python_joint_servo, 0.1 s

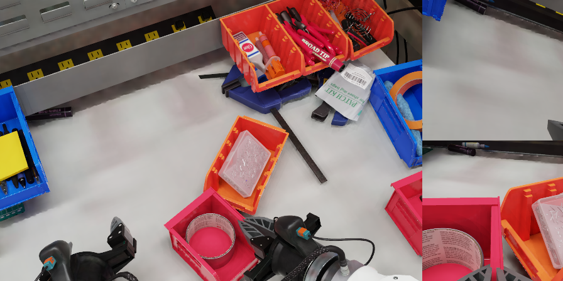R joints -95 -53 84 -131 45 45 -15, 503 -155 66, 88 28 -38, 30 -95 -2, 2. L joints 70 -81 -77 -114 -68 56 48, 584 71 81, 82 -29 -49, -10 -92 39, 79. Camera 189 59 845, 52 -25 -82, -44 -90 0
right.servo_j([-1.658, -0.932, 1.470, -2.280, 0.794, 0.784, -0.260])
right.gripper.move(0.002)
left.servo_j([1.227, -1.419, -1.340, -1.987, -1.189, 0.969, 0.835])
left.gripper.move(0.079)

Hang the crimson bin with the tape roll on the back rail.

right.servo_j([-1.643, -0.939, 1.480, -2.296, 0.814, 0.819, -0.276])
right.gripper.move(0.000)
